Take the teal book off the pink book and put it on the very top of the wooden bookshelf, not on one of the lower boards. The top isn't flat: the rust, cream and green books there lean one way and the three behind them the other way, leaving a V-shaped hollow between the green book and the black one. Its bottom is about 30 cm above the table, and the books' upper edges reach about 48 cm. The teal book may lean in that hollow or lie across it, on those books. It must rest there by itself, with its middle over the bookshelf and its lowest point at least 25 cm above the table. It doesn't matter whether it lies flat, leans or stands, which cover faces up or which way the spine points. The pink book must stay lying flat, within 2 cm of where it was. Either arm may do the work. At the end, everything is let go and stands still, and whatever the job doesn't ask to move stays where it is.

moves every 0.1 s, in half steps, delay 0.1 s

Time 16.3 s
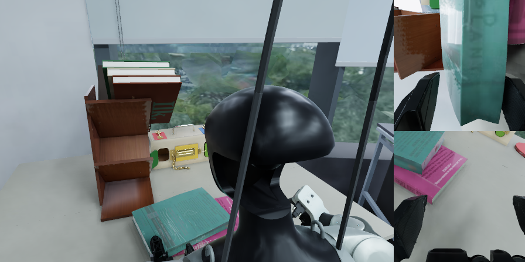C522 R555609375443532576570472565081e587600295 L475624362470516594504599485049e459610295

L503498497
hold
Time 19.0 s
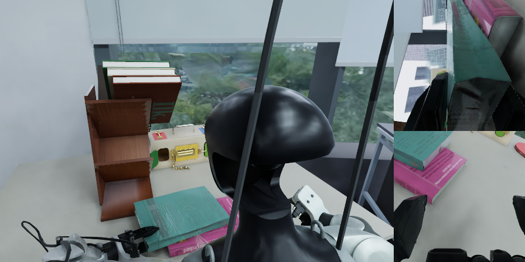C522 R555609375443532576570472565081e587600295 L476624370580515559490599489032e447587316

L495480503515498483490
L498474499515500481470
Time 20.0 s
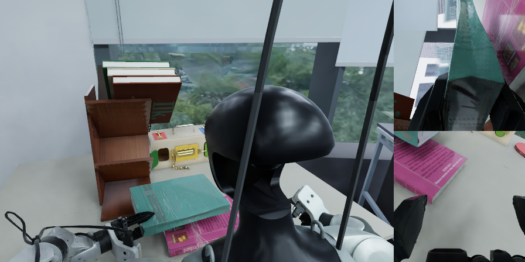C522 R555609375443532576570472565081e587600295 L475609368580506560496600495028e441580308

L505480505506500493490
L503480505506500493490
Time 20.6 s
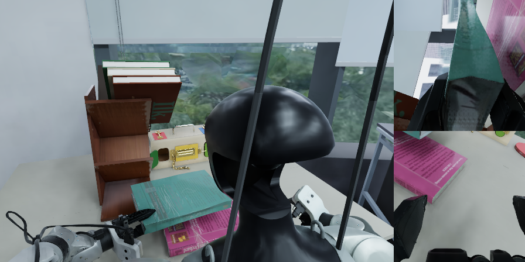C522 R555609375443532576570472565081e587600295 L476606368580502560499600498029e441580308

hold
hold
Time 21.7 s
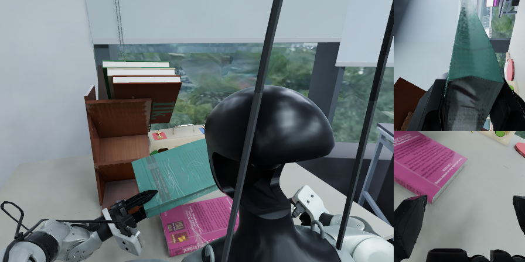C522 R555609375443532576570472565081e587600295 L481582359582476552515597521028e438571299

L522354471530498473490
L516352477527492474490
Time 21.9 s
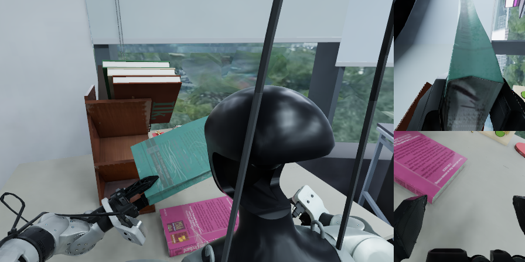C522 R555609375443532576570472565081e587600295 L483569356580465549522593530028e438567296

L506352491522484479490
L499352502518480480490
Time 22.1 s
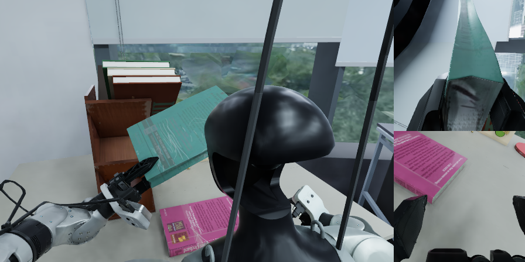C522 R555609375443532576570472565081e587600295 L484556355576456548527588539028e438563293

L489356520511472482490
L479364534505466487490
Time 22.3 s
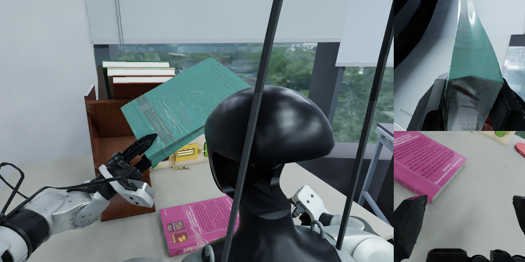C522 R555609375443532576570472565081e587600295 L484543355571450550528584545028e439559291

L465372555498456491490
L455378571491448494490
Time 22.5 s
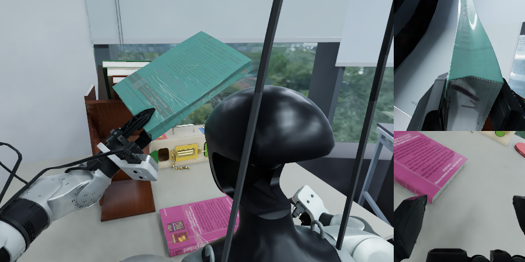C522 R555609375443532576570472565081e587600295 L483531358564447555526583550028e440557290

L442394588481440495490
L435410599473438493490
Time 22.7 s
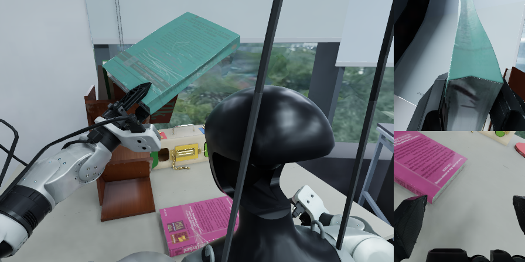C522 R555609375443532576570472565081e587600295 L480521364555448565519584552028e440557293

L429432606467434491490e509496593
L429448608463434490490e521482601
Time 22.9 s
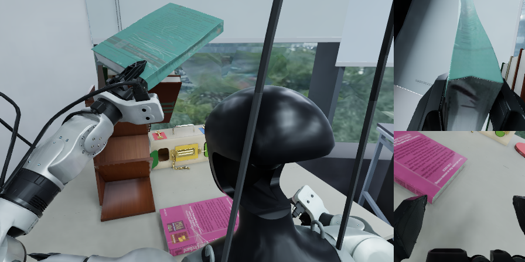C522 R555609375443532576570472565081e587600295 L477512372543453577512587547028e440557299

L423460604462430488490
L422462600464430487490
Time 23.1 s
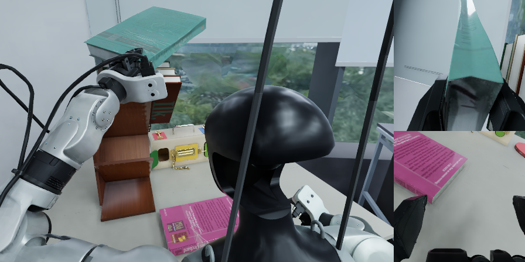C522 R555609375443532576570472565081e587600295 L473507381528460587506592540028e442555309

L422486600461432484490
L424494594463436482490
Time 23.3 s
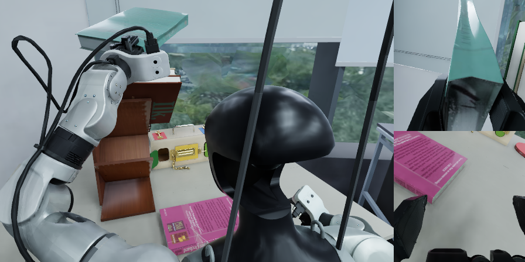C522 R555609375443532576570472565081e587600295 L469503389511469594504595531028e447549316

L437502577471446484490
L448500559477454486490
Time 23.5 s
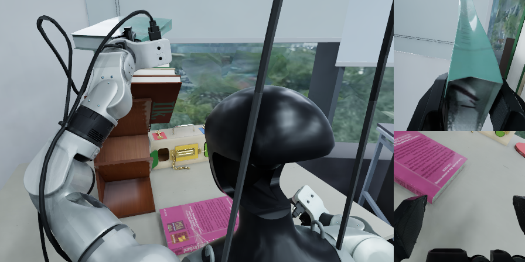C522 R555609375443532576570472565081e587600295 L465502396494479597505597522028e454544322

L455502538486464490490
L467500524491474496490
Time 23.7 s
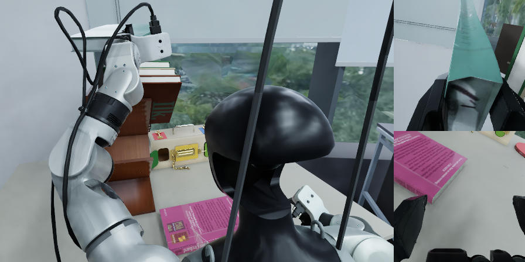C522 R555609375443532576570472565081e587600295 L462502401482486597508598516029e459541325

L479498509496486501490
L489496501497490503490
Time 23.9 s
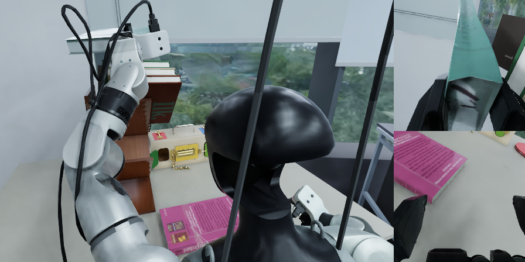C522 R555609375443532576570472565081e587600295 L459503403476489596511598514029e463540327

L498494499500496506490
L501494498500496506490
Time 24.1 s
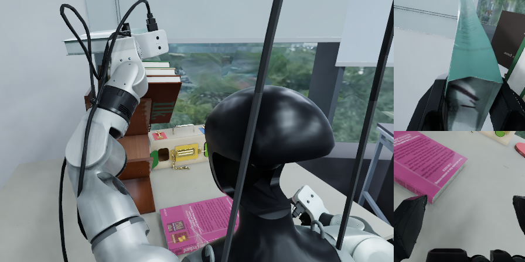C522 R555609375443532576570472565081e587600295 L458503404475490596511598513029e463539327

L502494499500496506490
L501494498500496506490
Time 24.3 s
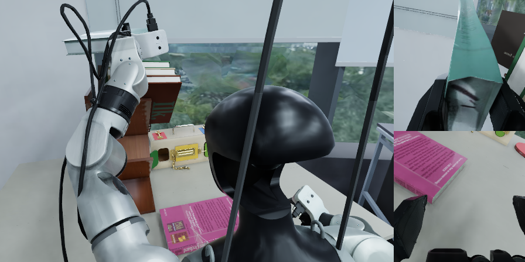C522 R555609375443532576570472565081e587600295 L458503404474490596511599513028e463539327

L501494498500496506490
hold
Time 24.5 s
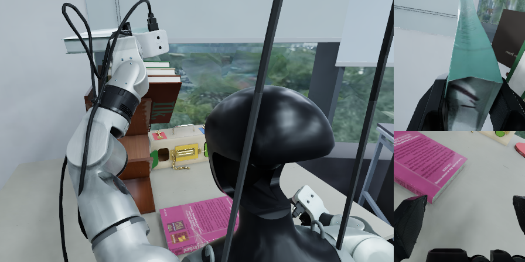C522 R555609375443532576570472565081e587600295 L458502403474489596509599514028e464539327

hold
hold
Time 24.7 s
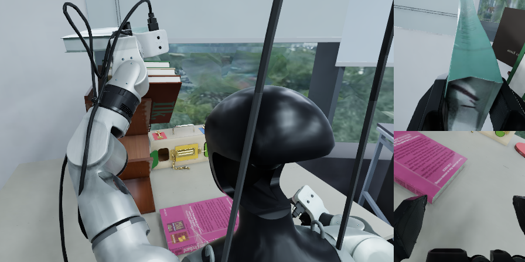C522 R555609375443532576570472565081e587600295 L458502403473489596508599514028e464539327

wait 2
L497512512494502498490
L494524521490502497490
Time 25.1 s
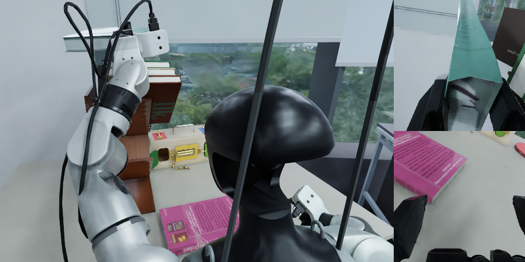C522 R555609375443532576570472565081e587600295 L458502404473489596508599513028e464539327

L495530526486502496490
L493530525487502495490
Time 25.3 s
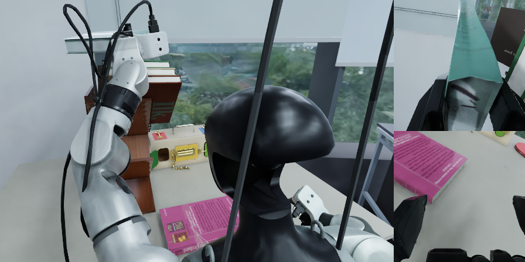C522 R555609375443532576570472565081e587600295 L458504405473492596508599511028e465539328

L492520516491500494514
L494506507495502495506
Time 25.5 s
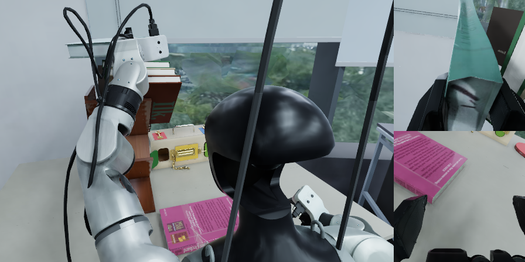C522 R555609375443532576570472565081e587600295 L458506407473496596509599507029e466539329

L498498501500502494509
L498498501500500494500
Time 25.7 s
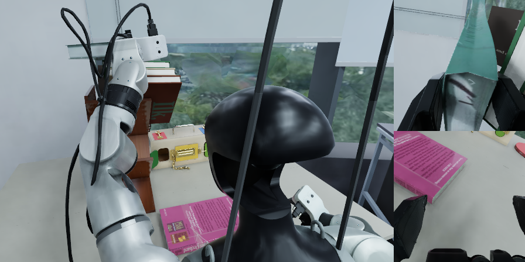C522 R555609375443532576570472565081e587600295 L457506408473497596510599506037e467539329

L500496500500500494506
L498494499500502492500
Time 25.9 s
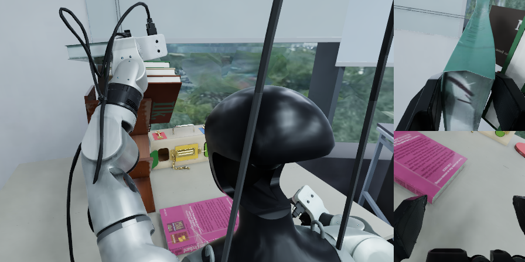C522 R555609375443532576570472565081e587600295 L457506408473498596512599506040e468538329

L500496500500502492505
L500498500500502492500
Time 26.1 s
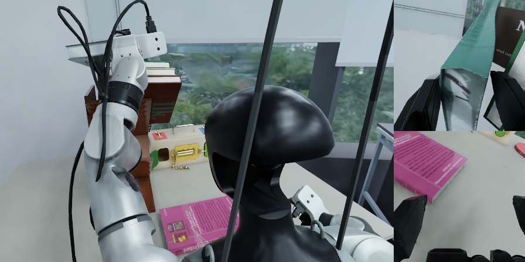C522 R555609375443532576570472565081e587600295 L456505408473498596513599506043e469538329

L500498500500502494500
L500498500500502494500
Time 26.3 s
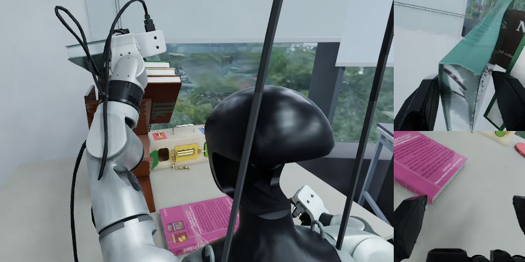C522 R555609375443532576570472565081e587600295 L456505408472498596515599506046e470537329

L501498502500502494505
L500498500500502492505
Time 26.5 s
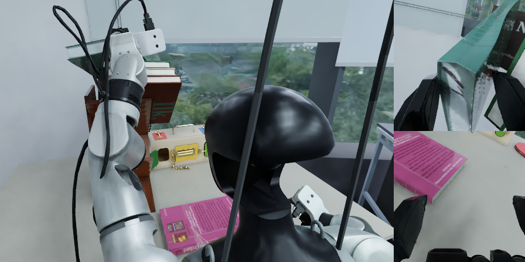C522 R555609375443532576570472565081e587600295 L456505408472499596516598506047e471537329

L499500502500502492500
L500500500
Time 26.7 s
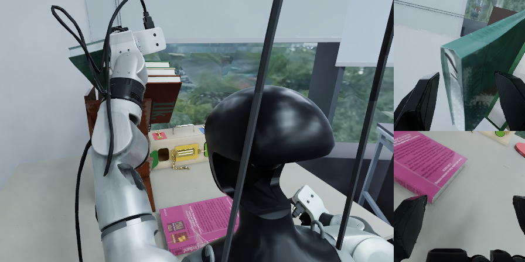C522 R555609375443532576570472565081e587600295 L456504408473499596518598506050e472536329

hold
hold
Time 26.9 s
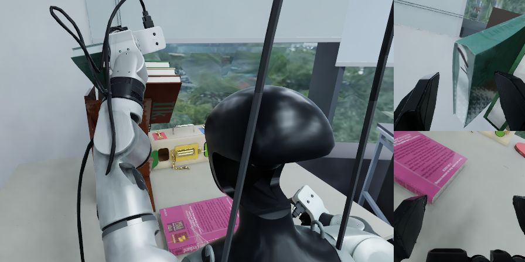C522 R555609375443532576570472565081e587600295 L456504408473500596519598506050e473536329

hold
hold
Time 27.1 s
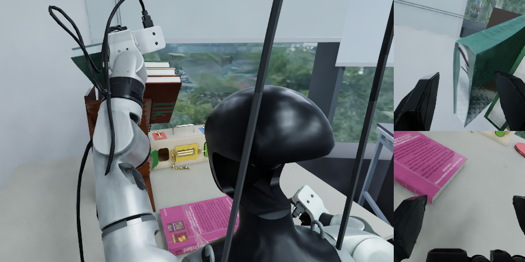C522 R555609375443532576570472565081e587600295 L456504408473499596520598506050e473536329

hold
hold
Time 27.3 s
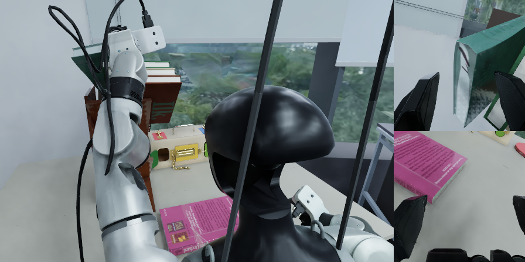C522 R555609375443532576570472565081e587600295 L456504408474499596520598506050e472536329

L500502494500498500506
L502502486500498500506
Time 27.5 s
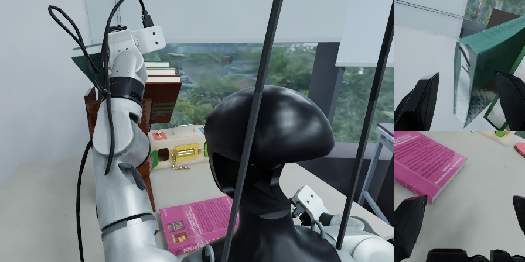C522 R555609375443532576570472565081e587600295 L456504407474499596520598506051e472536329

L507500475500500500510
L516500469498502499507
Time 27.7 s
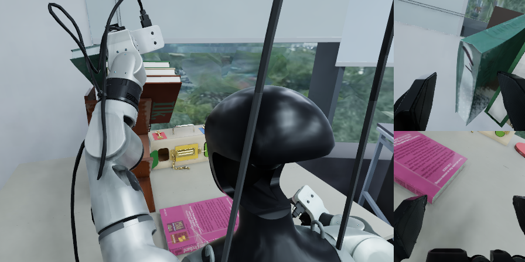C522 R555609375443532576570472565081e587600295 L455504406473499596521598507057e469537328

L524500457
L524500448
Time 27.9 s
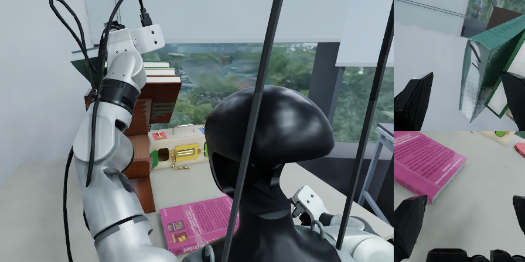C522 R555609375443532576570472565081e587600295 L456503402473499596521598507062e465537326

L520500447
L521500452
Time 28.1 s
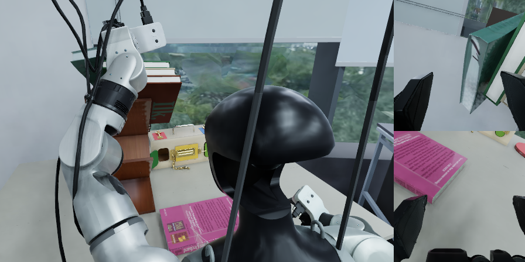C522 R555609375443532576570472565081e587600295 L458503398474499596521598506062e462537324

L513500466
L508498477
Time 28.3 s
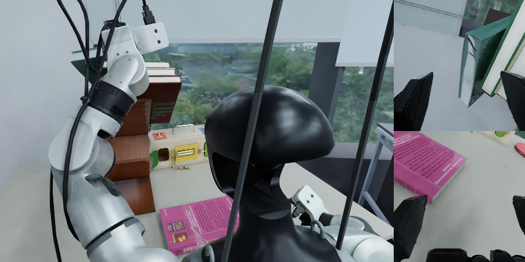C522 R555609375443532576570472565081e587600295 L460503394474500597521598506062e460537322

L504498491
L497496495
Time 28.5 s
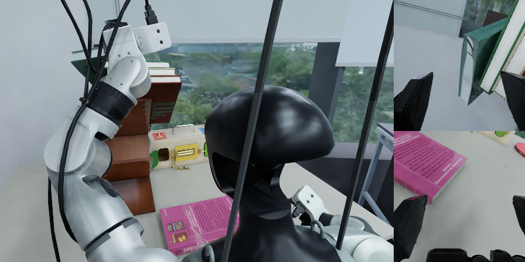C522 R555609375443532576570472565081e587600295 L461504392475500597520598505062e460537322

L497496497
L496498499
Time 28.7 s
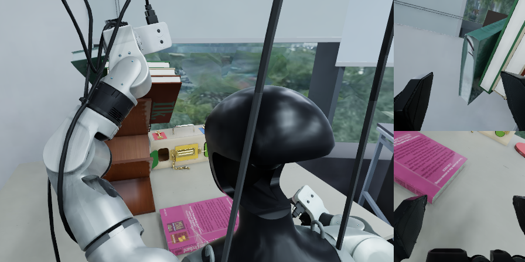C522 R555609375443532576570472565081e587600295 L461503392475500597520598505062e459537321

L496498499
L496498499
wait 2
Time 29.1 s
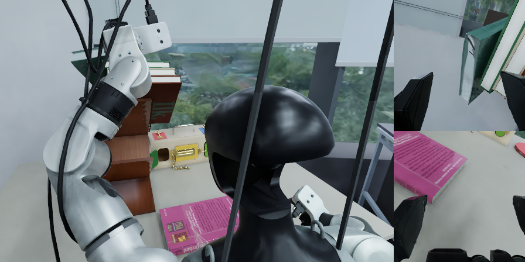C522 R555609375443532576570472565081e587600295 L461503392474500597520598505062e460537321

hold
hold
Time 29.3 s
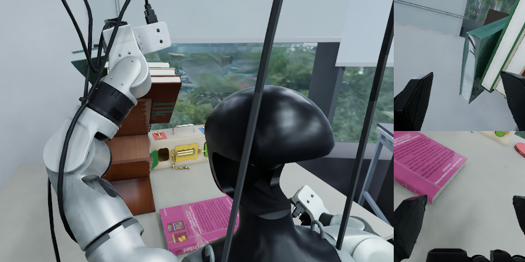C522 R555609375443532576570472565081e587600295 L461503392474500597520598506062e460537321

hold
hold
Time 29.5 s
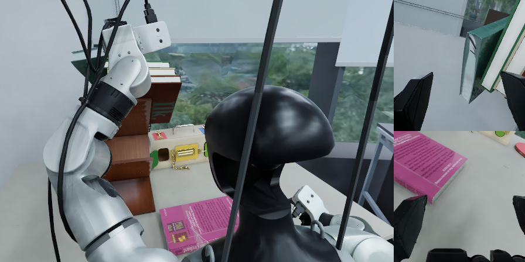C522 R555609375443532576570472565081e587600295 L461503392474500597521598506062e460537321

hold
hold
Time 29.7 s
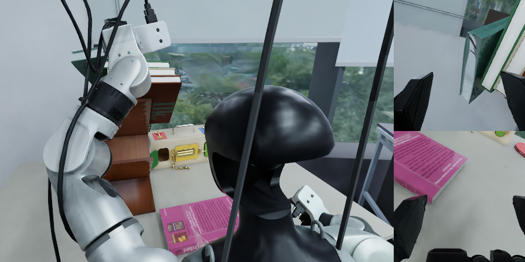C522 R555609375443532576570472565081e587600295 L461503392474500597521598506062e460537321

hold
hold
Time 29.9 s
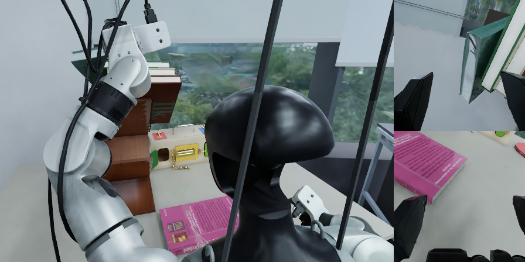C522 R555609375443532576570472565081e587600295 L461503392474500597521598506062e460537321

hold
hold
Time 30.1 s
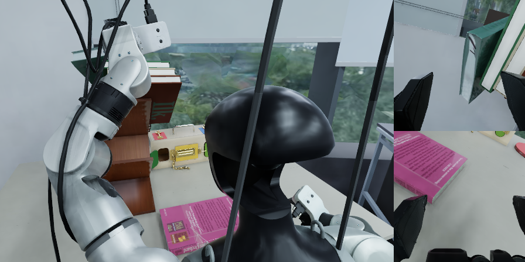C522 R555609375443532576570472565081e587600295 L461503392474500597521598506062e460537321

hold
hold
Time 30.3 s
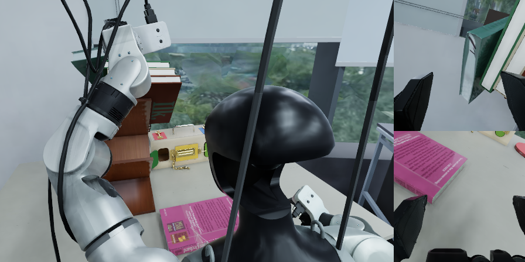C522 R555609375443532576570472565081e587600295 L461503392474500597521598506062e460537321

hold
hold
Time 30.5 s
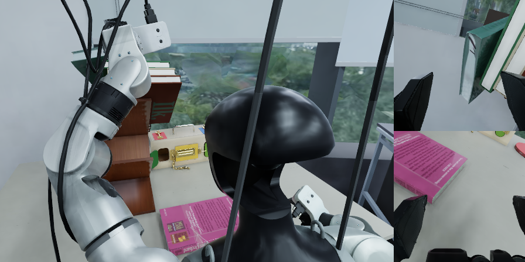C522 R555609375443532576570472565081e587600295 L461503392474500597521598506062e460537322

done
